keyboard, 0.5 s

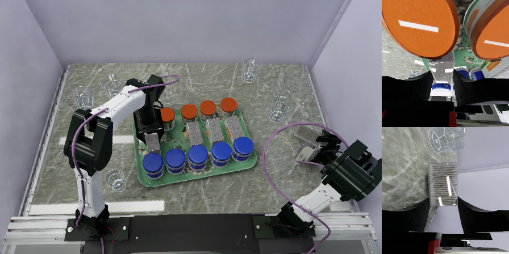R 502 910 498, -24 30 92, 25 -90 36, 68. L -127 894 481, 1 100 0, 98 -1 22, 46. Camera 962, 2 86 51, 100 -2 0

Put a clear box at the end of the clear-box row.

R> f1 x41 L> f2 w1 x46
